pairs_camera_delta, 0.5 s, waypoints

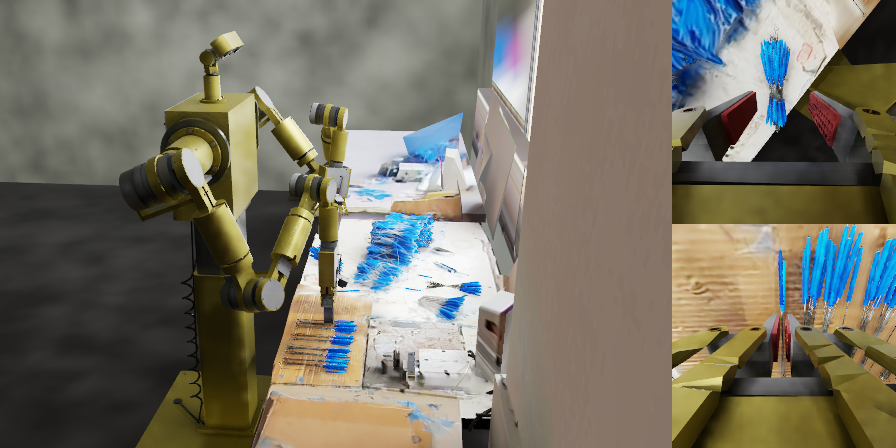R -19 243 1773, 0 94 34, -12 34 -93, 6. L -29 19 2087, -14 96 26, -84 2 -54, 57. Camera 851, 0 -94 -34

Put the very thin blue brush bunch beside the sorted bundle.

R: position x=+18 y=-49 z=-16 grip=-3 | L: position x=+0 y=+0 z=+0 grip=+1
